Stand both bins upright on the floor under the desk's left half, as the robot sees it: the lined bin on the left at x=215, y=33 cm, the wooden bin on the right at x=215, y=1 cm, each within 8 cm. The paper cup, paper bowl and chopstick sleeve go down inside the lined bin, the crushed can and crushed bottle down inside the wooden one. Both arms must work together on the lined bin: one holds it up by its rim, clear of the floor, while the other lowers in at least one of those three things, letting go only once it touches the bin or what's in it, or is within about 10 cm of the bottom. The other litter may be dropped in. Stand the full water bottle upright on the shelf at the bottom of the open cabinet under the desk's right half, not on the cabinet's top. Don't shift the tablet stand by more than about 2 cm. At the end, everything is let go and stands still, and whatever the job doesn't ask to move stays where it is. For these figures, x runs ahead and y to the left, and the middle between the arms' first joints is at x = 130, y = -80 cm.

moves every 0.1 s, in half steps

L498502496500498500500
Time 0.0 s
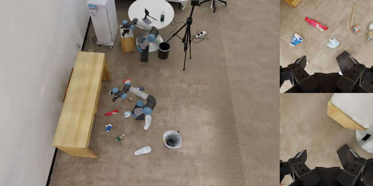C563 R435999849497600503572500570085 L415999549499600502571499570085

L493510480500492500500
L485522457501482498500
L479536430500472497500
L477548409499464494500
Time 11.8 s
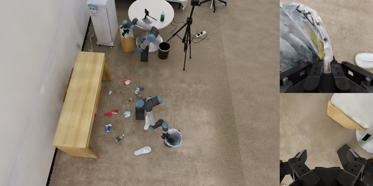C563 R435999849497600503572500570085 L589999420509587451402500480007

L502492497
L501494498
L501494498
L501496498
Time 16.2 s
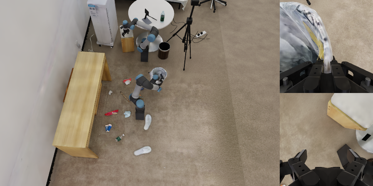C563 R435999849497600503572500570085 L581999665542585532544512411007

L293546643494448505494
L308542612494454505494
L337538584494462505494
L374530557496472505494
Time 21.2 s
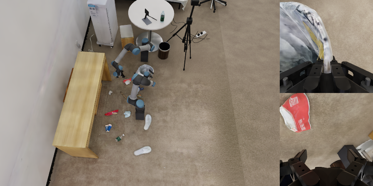C563 R426999716544575550464464586085 L541999688527588540571511430007

R473636395490510500500
R482626413492508501500
R491606431494508501500
R497582450494506501500
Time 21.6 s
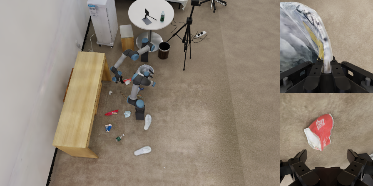C563 R423999701545577544468468589085 L541999688527588540571511430007

R500552470
R502524487
R504506495
hold
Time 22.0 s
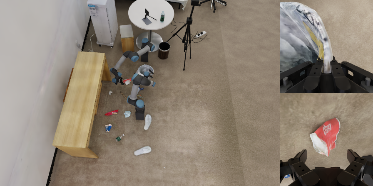C563 R423999698546578543469469590085 L541999688527588540571511430007

hold
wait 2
R506512502500498500500
R512522507
R518528509500496500500
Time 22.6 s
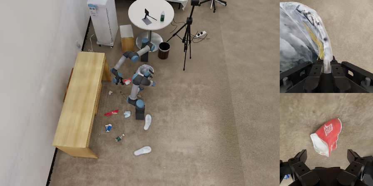C563 R424999698546578543469469590085 L541999688527588540571511430007

R518528509501494498500
R512518504
R510518507
R509516512
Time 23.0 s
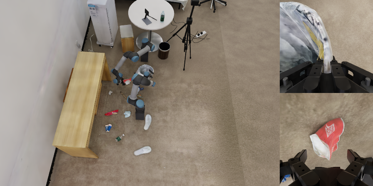C563 R427999700545577544466469589085 L541999688527588540571511430007

R511520513
R509514512
R507510508
R507510508
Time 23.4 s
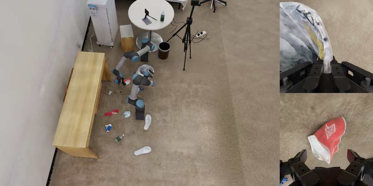C563 R429999702545577544466469589085 L541999688527588540571511430007

R502504504
R502504504
R502504504
R502504504
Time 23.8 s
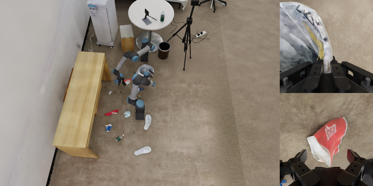C563 R430999703545577544466469589085 L541999688527588540571511430007

R502504504
R502502504
R502502504
R500500503
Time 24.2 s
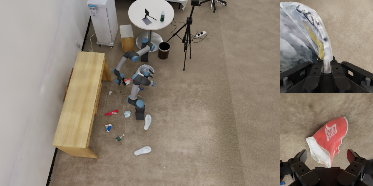C563 R431999704545577544466469589085 L541999688527588540571511430007

R500498500
R500498500
R499498502
R499498502
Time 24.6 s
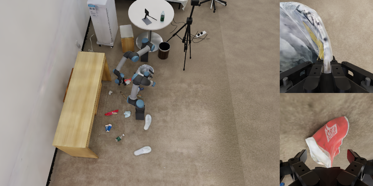C563 R432999704545577544466469589085 L541999688527588540571511430007

R497498500
R497498500
R497498500
R499498502
